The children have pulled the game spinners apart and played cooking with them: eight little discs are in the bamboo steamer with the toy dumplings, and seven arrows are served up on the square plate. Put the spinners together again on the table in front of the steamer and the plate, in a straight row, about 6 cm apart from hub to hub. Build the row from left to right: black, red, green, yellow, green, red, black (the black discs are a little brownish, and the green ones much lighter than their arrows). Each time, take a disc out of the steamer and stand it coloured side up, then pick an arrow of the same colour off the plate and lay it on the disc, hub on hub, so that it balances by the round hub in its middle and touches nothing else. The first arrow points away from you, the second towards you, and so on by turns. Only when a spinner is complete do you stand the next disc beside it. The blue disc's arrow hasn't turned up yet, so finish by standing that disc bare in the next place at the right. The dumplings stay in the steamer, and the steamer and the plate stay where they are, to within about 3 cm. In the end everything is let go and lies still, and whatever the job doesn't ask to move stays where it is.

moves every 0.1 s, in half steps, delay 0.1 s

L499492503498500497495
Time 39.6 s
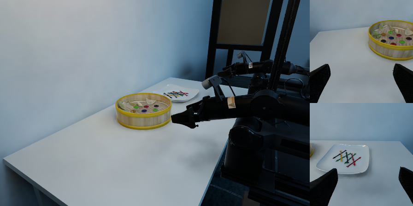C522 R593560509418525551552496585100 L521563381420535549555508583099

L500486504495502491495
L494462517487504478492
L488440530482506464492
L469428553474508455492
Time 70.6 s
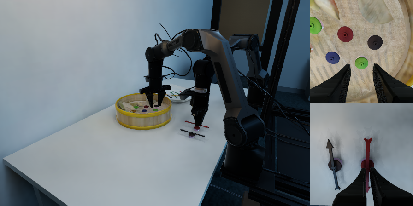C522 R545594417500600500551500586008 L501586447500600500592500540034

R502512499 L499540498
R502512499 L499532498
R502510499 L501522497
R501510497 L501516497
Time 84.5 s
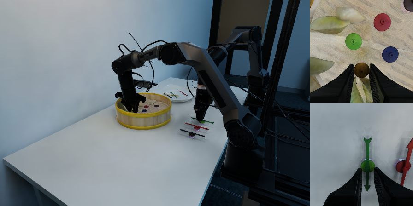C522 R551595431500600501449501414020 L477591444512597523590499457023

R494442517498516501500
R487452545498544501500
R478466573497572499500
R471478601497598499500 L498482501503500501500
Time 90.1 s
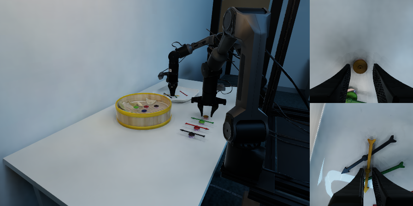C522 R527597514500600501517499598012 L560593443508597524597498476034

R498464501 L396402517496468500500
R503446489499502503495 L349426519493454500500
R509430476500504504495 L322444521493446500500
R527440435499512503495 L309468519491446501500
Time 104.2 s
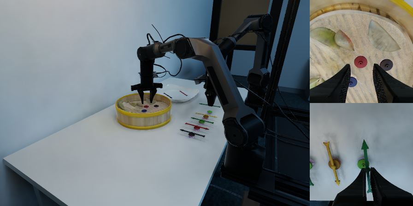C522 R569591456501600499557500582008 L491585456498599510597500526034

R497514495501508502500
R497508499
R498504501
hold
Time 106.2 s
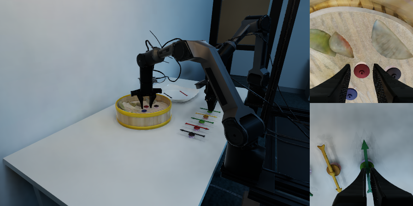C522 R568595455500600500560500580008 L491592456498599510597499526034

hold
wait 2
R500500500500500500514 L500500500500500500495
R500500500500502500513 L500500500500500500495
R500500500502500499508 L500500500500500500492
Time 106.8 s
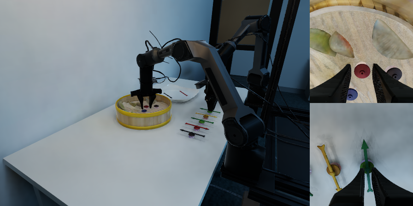C522 R568595455500600500560500580019 L490592456498599510597499526030

L500500500500500500492
L500500500500500500492
L500500500500500500495
hold
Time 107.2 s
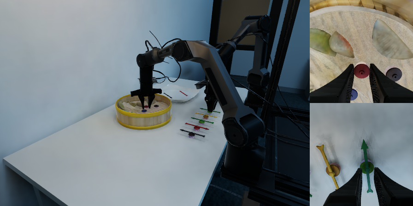C522 R569595455500600500560500580020 L490592456498599510597499526023

hold
R497482499
R500468500 L500500500500500500506
R497456515500506500500 L500482500
R493448532500512500500 L500464500504500502500
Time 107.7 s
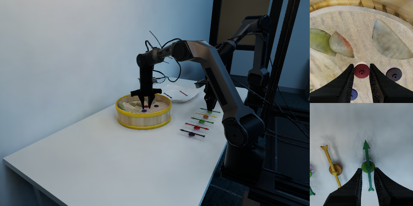C522 R568592455500600500560500580020 L490592456498599510597499526023

R477460580500530500500 L508438502
R463476623500548500500 L514414504505500504500
R452486660500560500500 L554414510504502502500
R447490675500562500500 L593424517503502501500
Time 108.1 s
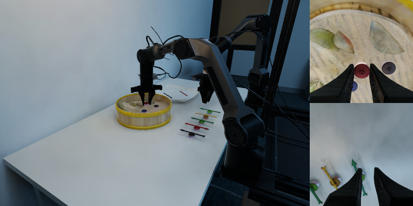C522 R563588469499600500575500566020 L491585456497599511597500526023

R446494682500560500500 L641450524499504498500
R449498683499556498500 L672474525496506498500
R452504676499548498500 L683488523495508499500
R454510671499544498500 L684490525496508500500
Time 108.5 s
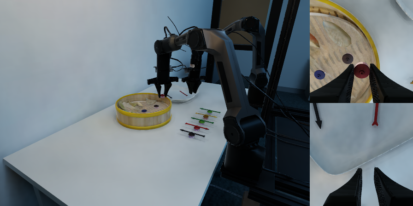C522 R552587499498600501593501536020 L514579460500599511597498523023

R466524636499532498500 L680494527499508503500
R475536605496522498500 L678498528502508503500
R489534557496512498500 L676522527502508503500
R496526528496506498500 L674544528504508502500
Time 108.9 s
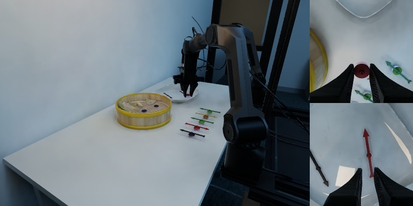C522 R545592522499600502598501517020 L545580464501600508598498517023

R500512507 L656564525504506502500
R498502504 L635580521
L591576514500502504500
L556566509
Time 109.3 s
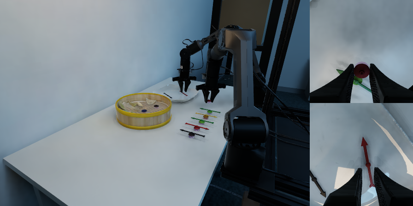C522 R545595523500600501599499516020 L573592468501600509599498513023

L525542506
L506524503
L501510502
hold
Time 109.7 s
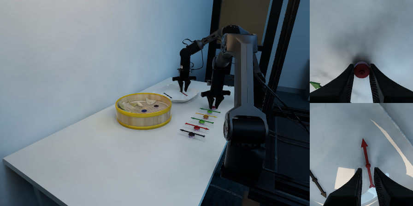C522 R545594524500600501599500516020 L575598469500600509599499513023

hold
hold
hold
hold
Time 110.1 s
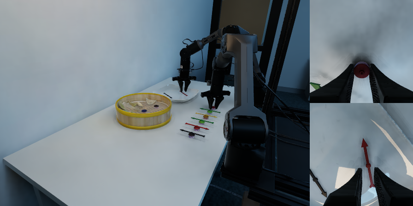C522 R545594524500600501599500516020 L575598469500600509599499513023

hold
hold
hold
hold
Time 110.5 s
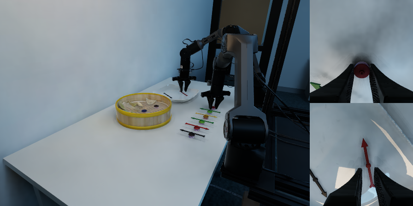C522 R545594524500600501599500516020 L575598469499600509599500513023

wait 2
R499510503 L500500500500500500514
R500518504 L500500500500500500511
R500522504 L498500501500500500506
R501522502
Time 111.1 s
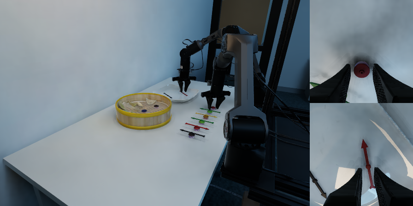C522 R545595524500600501599500516020 L575598469499600509599500513034

R503518498
R505514497
R505510497
R505510497
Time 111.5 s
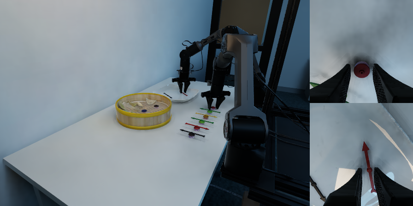C522 R545597525499600501599501516020 L575598469499600509599500513034

R505508497
R503508498
R502504499
hold
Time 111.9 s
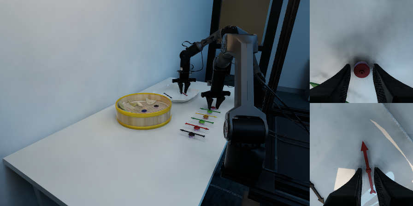C522 R545598524500600500599500516020 L575598469499600509599500513034

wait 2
R500500500500500500495 L500484500
R500500500500500500495 L500466500
R500500500500500500492 L493434500
R500500500500500500493 L486404499
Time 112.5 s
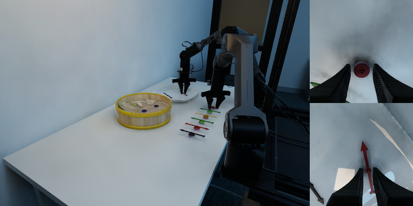C522 R545598524500600500599500516015 L575597469499600509599500513034

R500482500500500500494 L448392494
R500466500 L407398487
R502446496501490502495 L360424478
R504426491503482501495 L335444471502496499500
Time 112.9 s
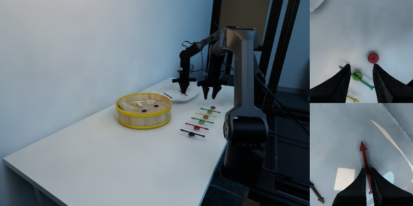C522 R546596524500600500599500517008 L562582468498600509599501513034

R513436474503452501495 L326466467
R520452458502428499506 L325482463499496498500
R528472444503402498500 L327490462
R534484436504390495500 L328490464499498498500
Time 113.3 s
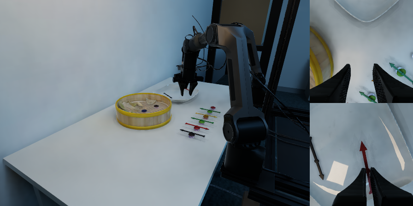C522 R547588521499600501591501542008 L535578464497599510599501516034

R534490436504384495500 L345500472
R532492440505380497500 L360510475
R528490442504378500500 L404528482
R527490443505376501500 L437540488
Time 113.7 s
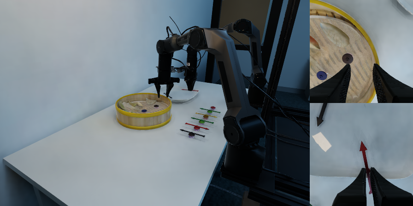C522 R555588508503600500540499592008 L506580458497599510598501517034

R527490443505376501500 L472534496
R527492443504376500500 L493524504
R527492443504374500500 L502510508
R527492443503374498500 L506504506
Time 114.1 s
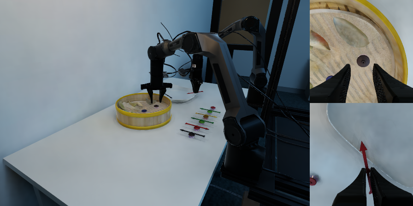C522 R559588499503600501480499598008 L502585457498600509599501516034

R527490443503372498500 L506504503
R527490443502372499500 L506502503
R528492442502370499500 L506502503
R528492442502370499500 L505502501
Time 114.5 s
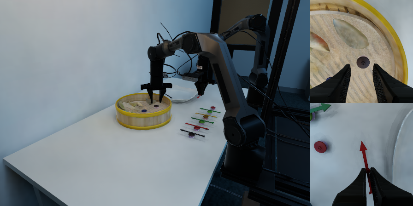C522 R564588489504600503421502561008 L502585457498600509599500516034

R528494442501368497500 L504502500
R528494442501368497500
R528498442501368497500
R528502444501370497500
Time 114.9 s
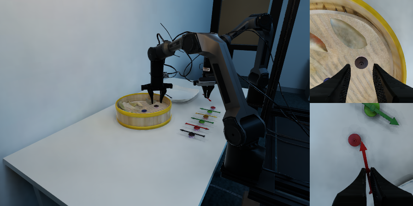C522 R570588478505600504401505491008 L503585457499600510599499516034

R523516452501388497500
R519528461501406497500
R511526475500440500500
R506524487502464499500
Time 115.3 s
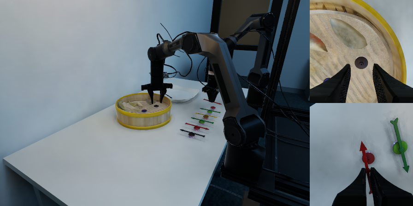C522 R574591470504600505423506436008 L503585457499600510599499516034

R501514495502482499500
R500506500502490499500
hold
hold
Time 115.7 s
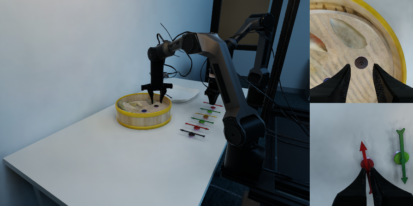C522 R574593469504600505430506428008 L503585457499600510599499516034

hold
R503508501 L498508501
R502514499 L499520503
R502514499 L498530504
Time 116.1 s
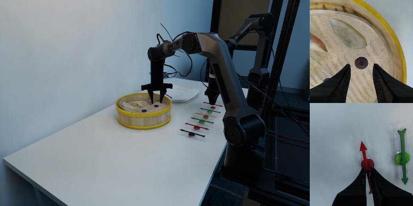C522 R575594469504600505431507428008 L503586457499599510599500516034

R502512499 L499538503
R500506500 L500532500
L500524500
L500514500
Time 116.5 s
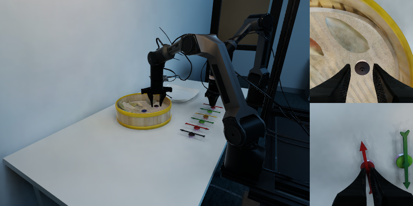C522 R575595469504600505431507427008 L502590457499599510599500517034

L500510500
L500508500
L500506500
L500506500
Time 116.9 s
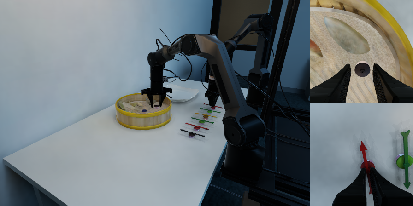C522 R575595469504600506432507427008 L502591458499599510599500516034

L500506500
L500504500
hold
hold
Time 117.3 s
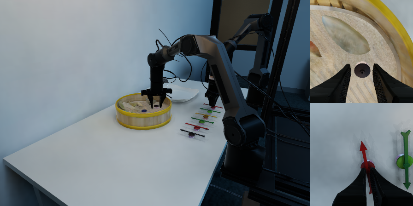C522 R575595469504600506432507427008 L502592457499600510599499517034

hold
R500500500500500500514 L500500500500500500495
R500500500500500500513 L500498500500500500495
R502500499500500500508 L500500500500500500492
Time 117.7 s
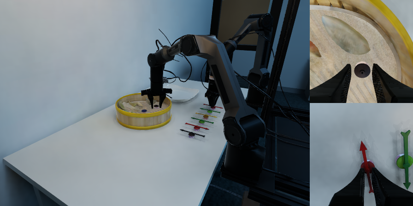C522 R575595469504600506432507427020 L502592457499600510599499517030

L500500500500500500492
L500500500500500500492
L500500500500500500495
hold
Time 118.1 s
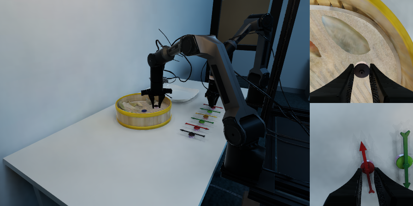C522 R575595469504600506432507427020 L502592457499600510599499517023

hold
R500484500
R500468500 L500500500500500500507
R496456509501512502500
R496446516501522502500
R492458542500556504500
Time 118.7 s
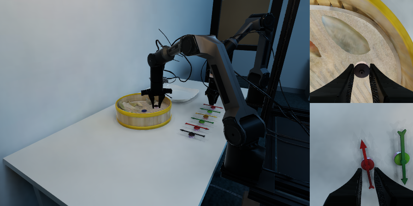C522 R575592469503600506430507429020 L502592457499600510599499517023

R487472565501584506500
R482484585501610509500
R478488594501624509500
R472488595501630509500 L500482500
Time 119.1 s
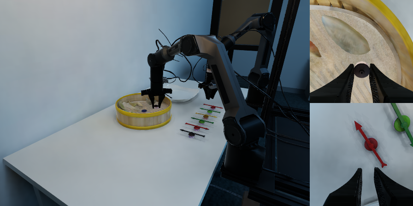C522 R573589480503600505405505469020 L502592457499600510599499517023

R466488592500630512500 L500464500
R462492585499628510500 L506438503
R459494580498628508500 L514418504
R452494572498628508500 L550418515
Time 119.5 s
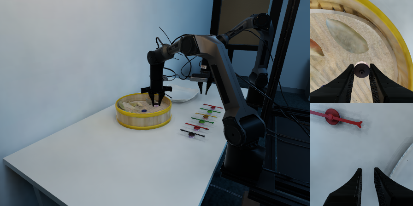C522 R567588496501600505412499548020 L503586458500600509599499516023

R448494565498626508500 L586430524501502502500
R444496556497626506500 L631454537501504502500
R440494549494626506500 L654472542501506502500
R434494541494626506500 L669484543499506503500
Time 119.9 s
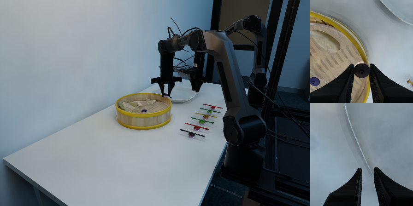C522 R557588507500600505464495593020 L521578465501599511599498513023

R429494532494624506500 L670492542498506501500
R422494525491624505500 L669498543
R416492519491624505500 L665502545501502502500
R412492512491624508500 L663530546
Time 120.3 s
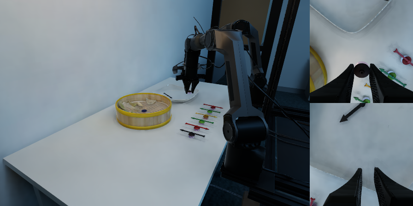C522 R546588512499600504523496597020 L547578472501599511600498509023

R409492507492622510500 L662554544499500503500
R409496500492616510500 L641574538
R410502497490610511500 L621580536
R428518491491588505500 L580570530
